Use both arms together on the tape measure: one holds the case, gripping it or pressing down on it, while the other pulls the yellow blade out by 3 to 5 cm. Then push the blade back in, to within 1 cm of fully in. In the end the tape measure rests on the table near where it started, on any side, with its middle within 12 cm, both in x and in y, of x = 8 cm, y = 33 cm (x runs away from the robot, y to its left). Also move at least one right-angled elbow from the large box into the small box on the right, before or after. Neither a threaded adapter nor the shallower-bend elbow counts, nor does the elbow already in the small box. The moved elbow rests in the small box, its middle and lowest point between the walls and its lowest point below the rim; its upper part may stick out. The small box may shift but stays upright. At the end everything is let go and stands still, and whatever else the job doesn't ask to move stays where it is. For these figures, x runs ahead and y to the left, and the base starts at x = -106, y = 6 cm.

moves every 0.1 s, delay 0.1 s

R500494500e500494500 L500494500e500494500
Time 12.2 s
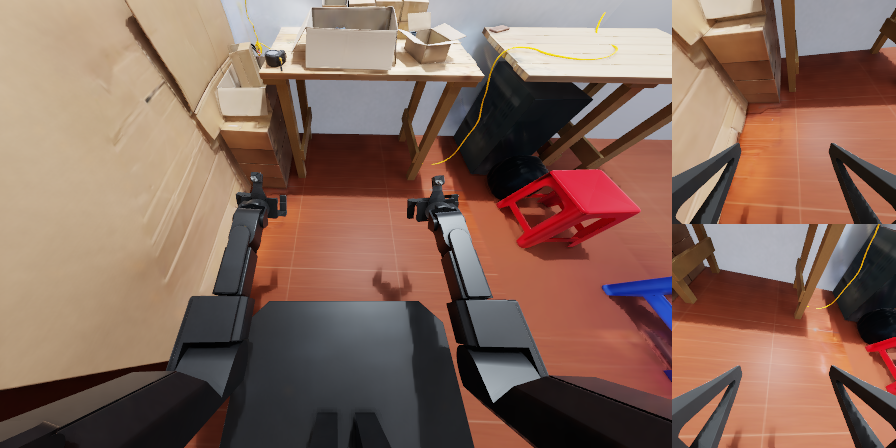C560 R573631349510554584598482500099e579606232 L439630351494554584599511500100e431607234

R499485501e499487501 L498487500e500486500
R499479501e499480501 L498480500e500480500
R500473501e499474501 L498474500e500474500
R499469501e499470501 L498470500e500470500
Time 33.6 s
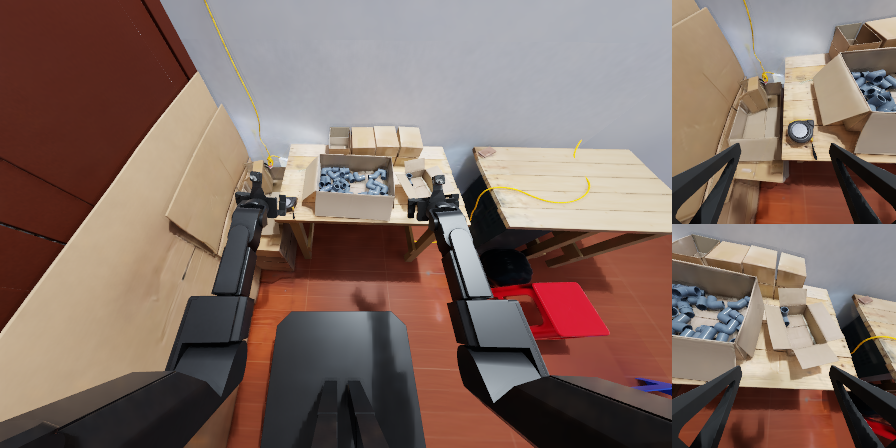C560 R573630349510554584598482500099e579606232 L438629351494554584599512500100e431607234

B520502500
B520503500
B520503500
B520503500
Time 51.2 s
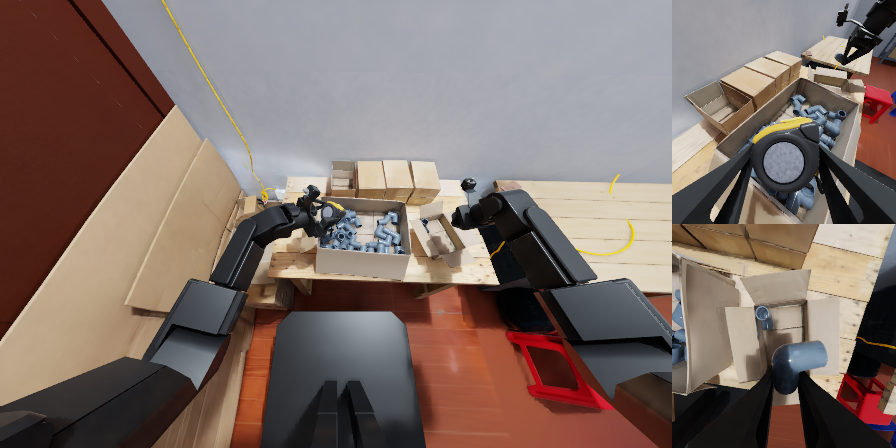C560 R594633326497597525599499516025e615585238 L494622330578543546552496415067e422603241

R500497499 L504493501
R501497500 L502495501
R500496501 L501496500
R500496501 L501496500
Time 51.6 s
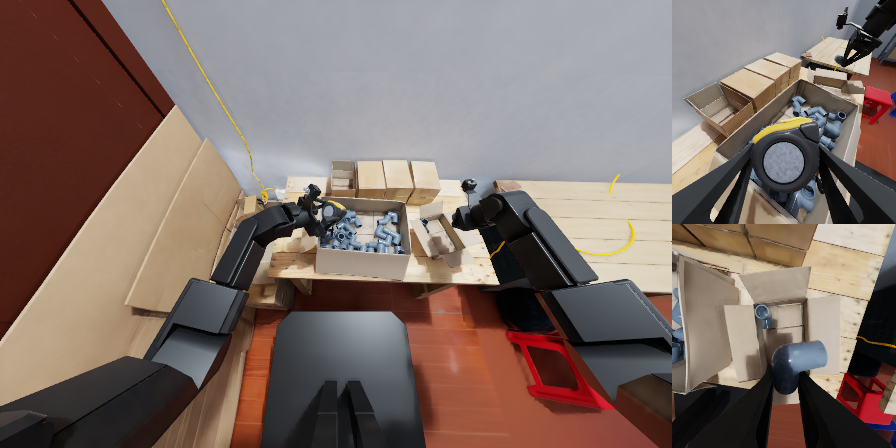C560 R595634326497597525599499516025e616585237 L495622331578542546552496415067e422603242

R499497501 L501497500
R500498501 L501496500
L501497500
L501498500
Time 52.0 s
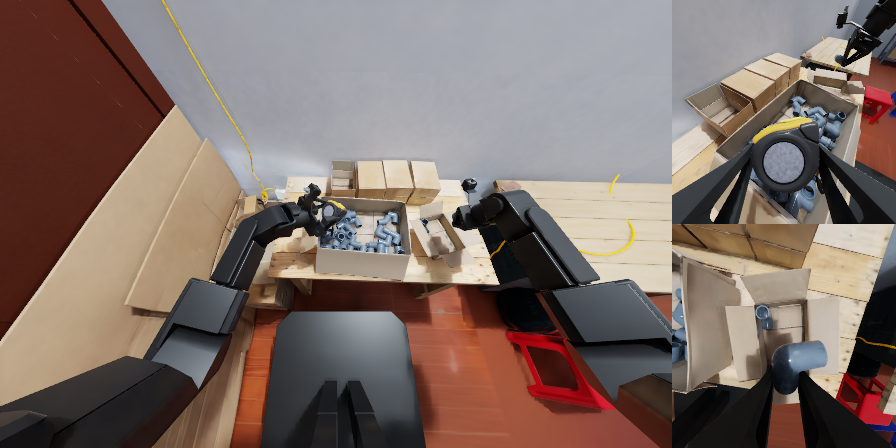C560 R594633326497597525599499517025e616584237 L495621331578542546552496415067e422603242

hold
hold
R499508499499496500490
R498517498498492500490
R499537495494489500490
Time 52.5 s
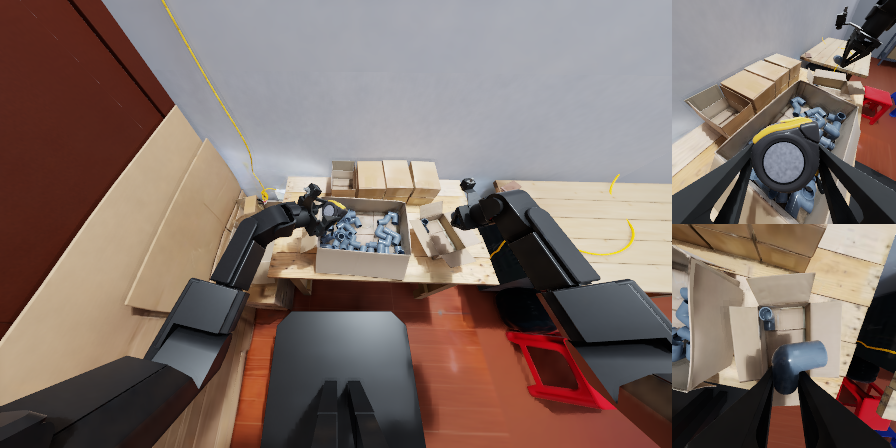C560 R593634326495596527598499522025e616584238 L495621331578542546552496415067e422603242

R502551493492488499490
R505559495494494499490
R506561498496500499490e488507515
R502548496496503500490
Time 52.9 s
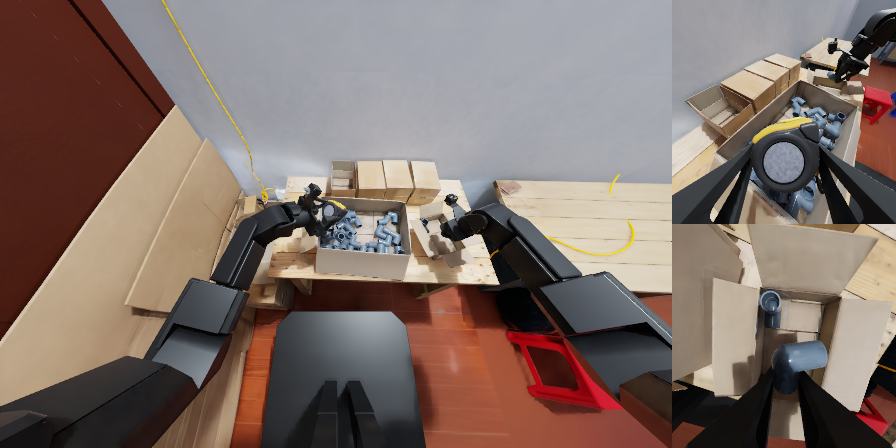C560 R594651325493597523593499536025e616584240 L495621331578542546552496415067e422603242

R495534496496502500490
R495519499
R497514500
R496509501
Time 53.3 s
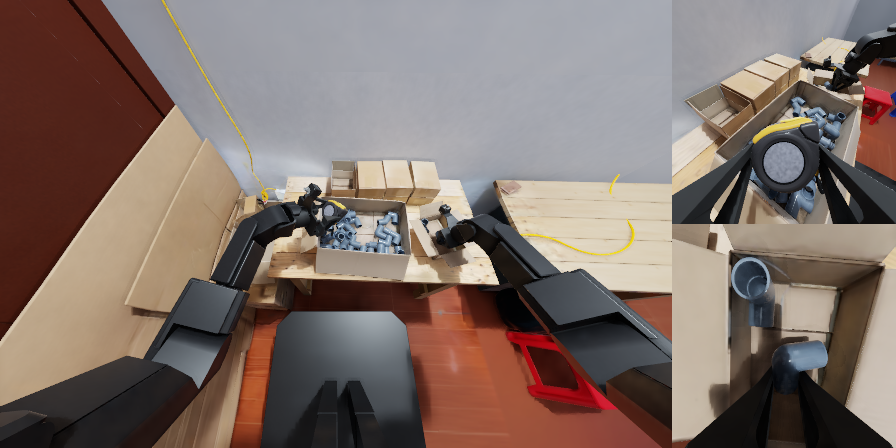C560 R594661324494598520594499535025e613585243 L495621331578542546552496415067e422603242

R494507501
R493505502499500501514
R494505501499500501513
R494505501499500501511
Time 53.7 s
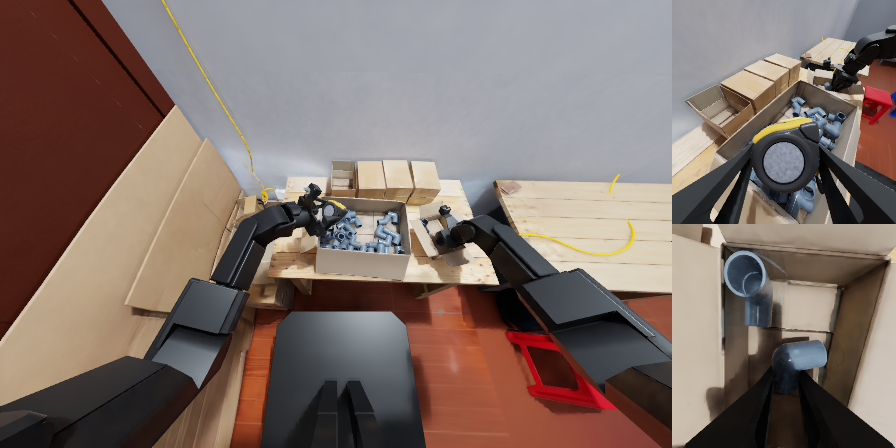C560 R595662324494598520594499534026e613585243 L495621331578542546552496415067e422603242

R494505501
R495504501
R498502500
hold
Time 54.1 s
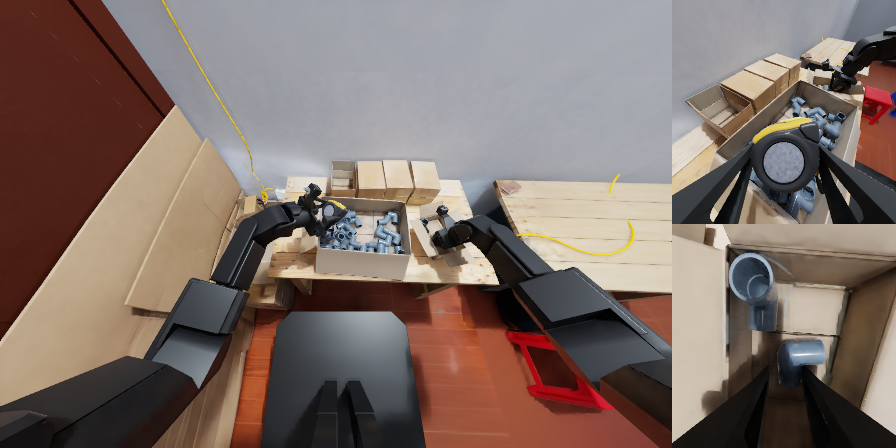C560 R593663324493598519594500534036e612586244 L495621331578542546552496415067e422603242

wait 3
R500488500
R500477500
R498454504502499502500
R502438505503499502500
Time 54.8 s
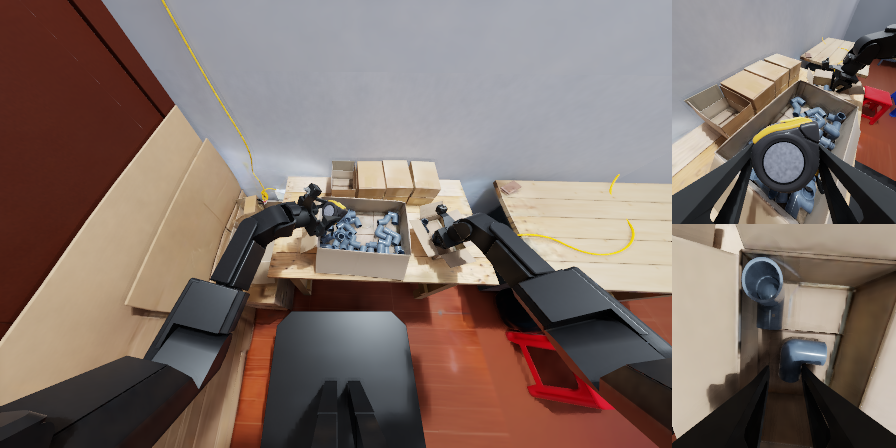C560 R591660323492598516594502535036e613586243 L495621331578542546552496415067e422603242

R509432504504500503500
R506432503503500506500
R496436503503499506500
R489438503503499506500
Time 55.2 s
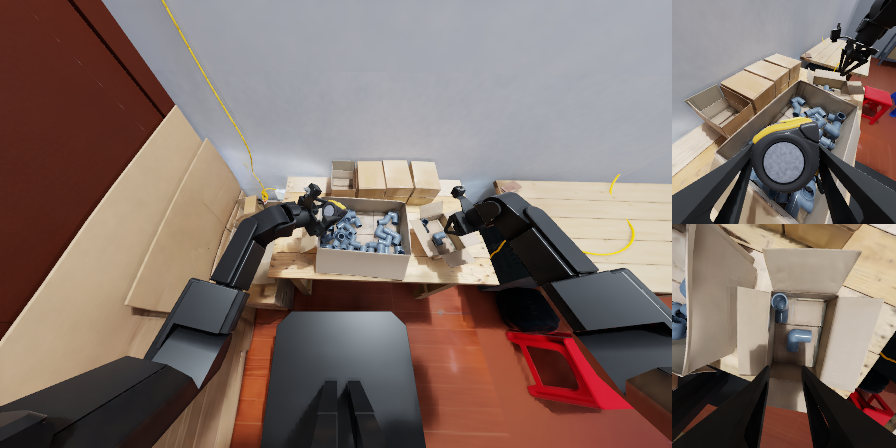C560 R591637324485598515594509534036e618581241 L495621331578542546552496415067e422603242

R472447505502498512500e514482507
R462455506502498516500e511484511
R459467504501497512500
R447477502500497515500
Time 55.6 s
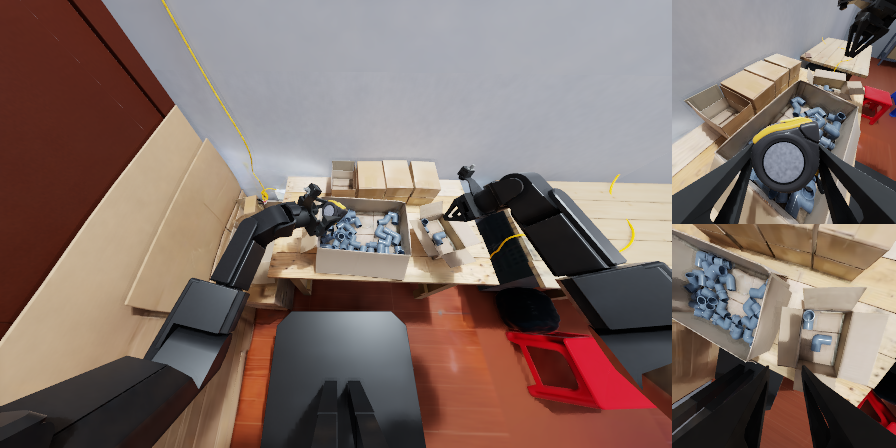C560 R580620325467593515591527532036e621577243 L495621331578542546552496415067e422603242

R435482500499496518496e488508516
R433481502500497518500e488506518
R442480501500496514495
R441480502500498516500
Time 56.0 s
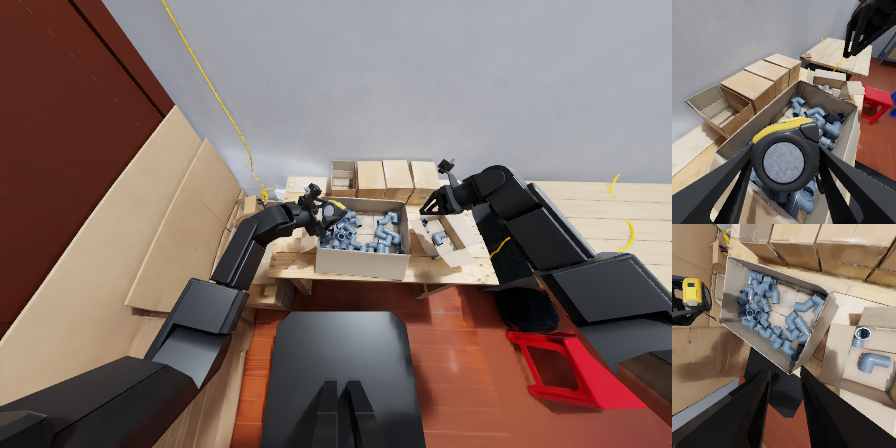C560 R559614326447584511582547532032e616580249 L495621331578542546552496415067e422603242

R434480501500497518500e480510518
R436480499499497518500e483506519
R444483500499497515500
R441484501500498517500
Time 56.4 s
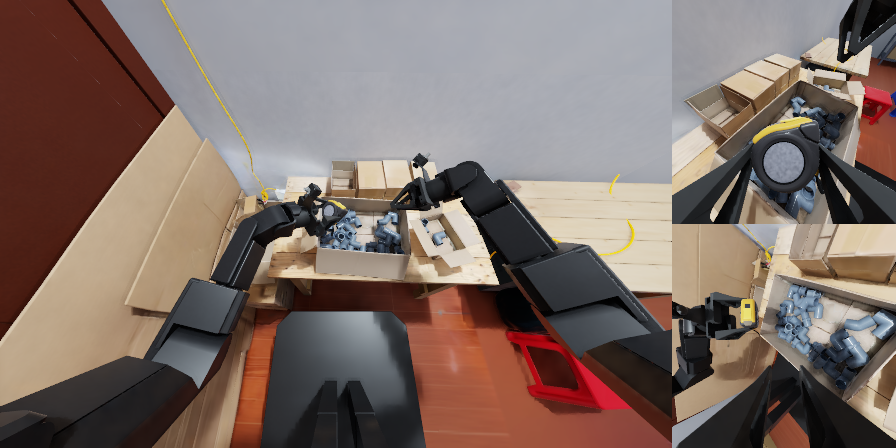C560 R535609327429570509568566531031e608585255 L495621331578542546552496415067e422603242

R444495499499498513500
R456506500498499507500e479507513
R472513502e489501511
R481513501
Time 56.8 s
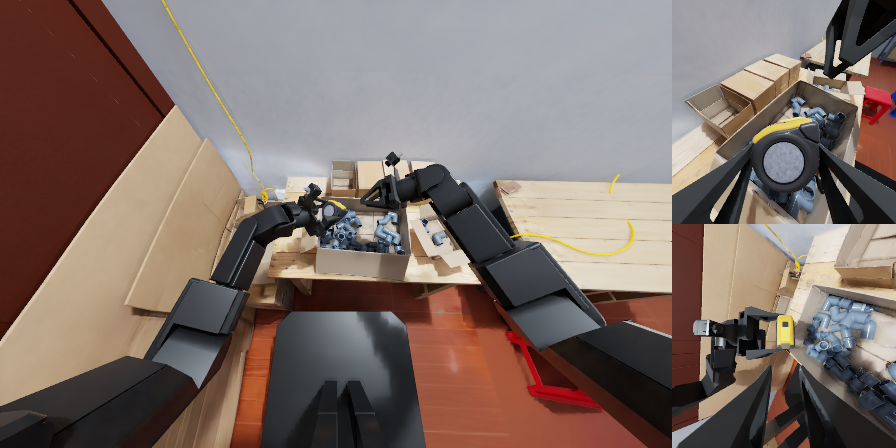C560 R515608328419558508557576532031e597591259 L495621331578542546552496415067e422603242

R486510501
R487508499
R494504500
hold
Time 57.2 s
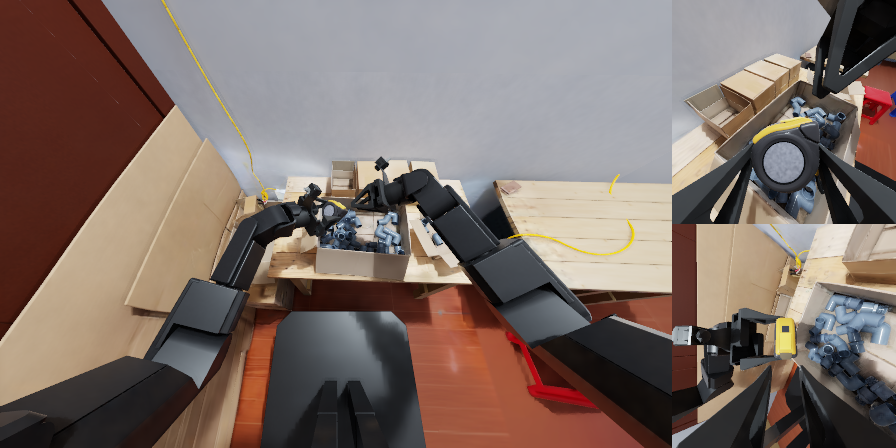C560 R510611328419558507557576531031e594592261 L495621331578542546552496415067e422603242

hold
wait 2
R495503498500500500495
R491506497500500500495
R489507495
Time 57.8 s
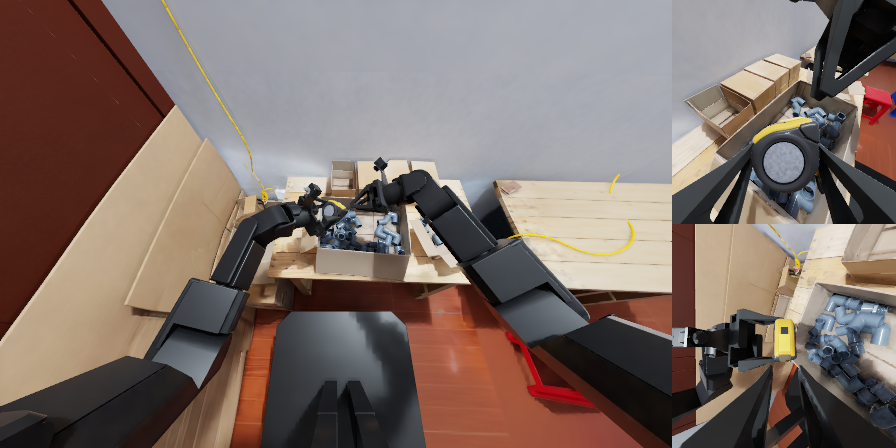C560 R509612328419558508557576531028e594592261 L495621331578542546552496415067e422603242

R491507496
R493507498
R494507498
R495506498
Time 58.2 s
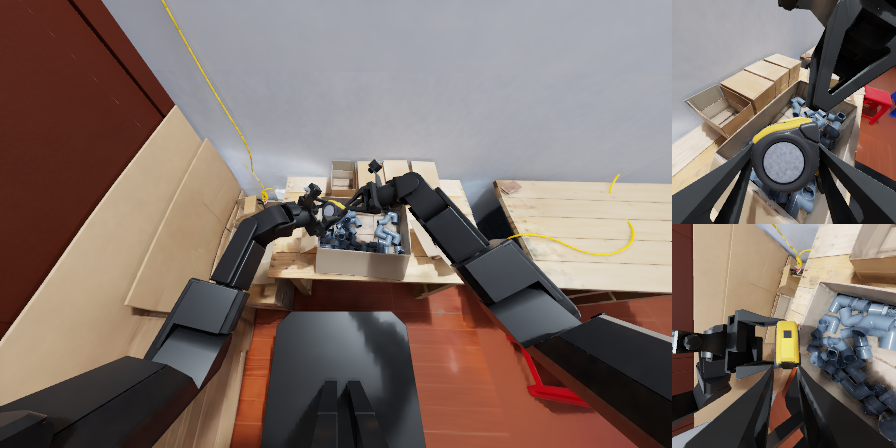C560 R505614328419558508557576531026e591593262 L495621331578542546552496415067e422603242

R495505498
R494506498
R493506498
R496504498
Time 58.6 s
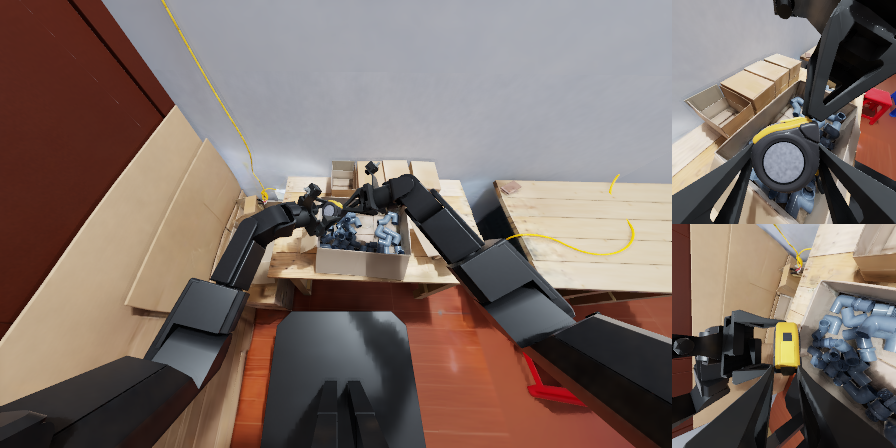C560 R503615328419558508557576531026e590593262 L495621331578542546552496415067e422603242

R497503497
R498503497
R498503497
R498503497
R498503497
R498503497
R498502498
R498501499
R498501499
R498501499
R498500499
hold
R499500499
R499500499
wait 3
R499500499500499500480
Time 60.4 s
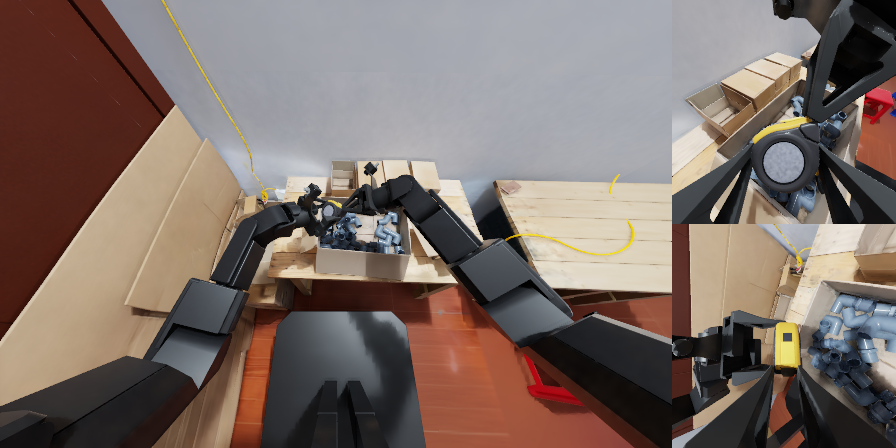C560 R503616328419558508557576531026e589594263 L495622331578543546552497415067e422603242

R499500499500499500480
R498499498500499500490 L502499500
R498499498500500500494 L502499499
R498498498500500500494 L502499499
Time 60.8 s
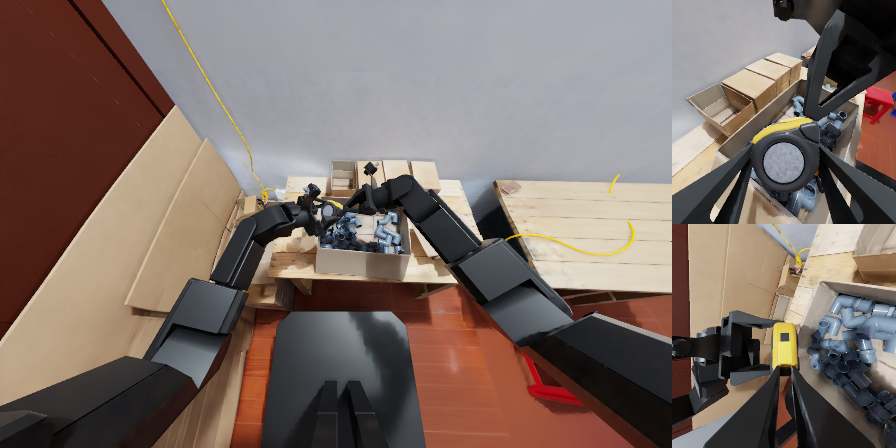C560 R503616329419558508557576531013e590593263 L495621331578543546552497415067e422603242

R498498497500499500494 L502499499
R498498497 L502499499
R498498498 L502499499
R498498497 L502499499
R498498498 L502499499
R498498498 L502499499
R498498498 L502499499
R498498498 L502499499
R498498497 L502499499
R498498498 L502499499
R498498497 L502499499
R498498498 L502499499
R498498497 L502499499
R498498497 L502499499
R504493500 L502499499
R510488502 L502499499
R516484505 L502499499
R521481508
R523479510 L498501500
R525476512503501500490 L495503501
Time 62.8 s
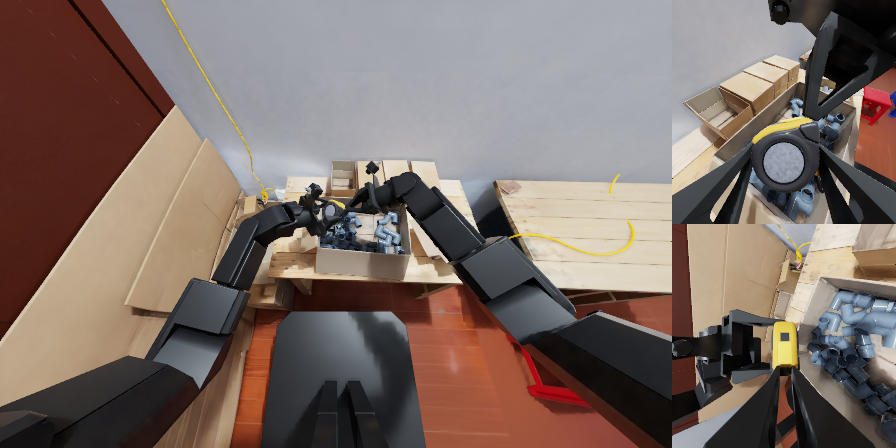C560 R505615328419558504557577530013e591593263 L497620331579541546551497414067e423603242

R522479512504502500490 L493505502
R518484511504502500490 L493505502
R514488509504502500490 L493505502
R514488509503503500490 L494505501
